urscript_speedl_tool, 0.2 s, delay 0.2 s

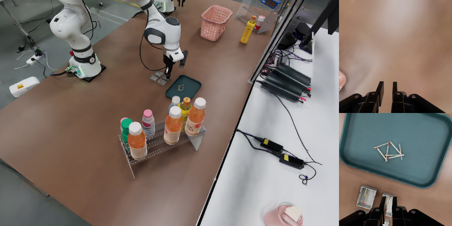R 44 797 871, 0 100 3, -23 3 -97, 12. L 117 592 1380, 0 100 -8, -99 -1 -13, 18. Camera 884, 5 81 59, 100 -6 0

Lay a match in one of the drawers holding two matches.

speedl(in_tool([0.024, 0.016, 0.079, -0.03, 0.01, -0.05]), a=5) # right
rq_move(218) # right
speedl(in_tool([0.000, 0.000, 0.000, 0.00, 0.00, 0.00]), a=5) # left
rq_move(203) # left
